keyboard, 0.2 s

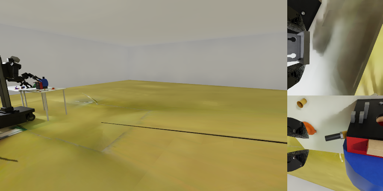R -2493 341 3282, 53 61 58, 17 -75 64, 25. L -2772 516 3291, 31 80 52, -95 28 13, 68. Camera 562, 0 21 98, 100 0 0

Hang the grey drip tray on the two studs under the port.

L> d44 f9 w1 i6 e8 j6 x41
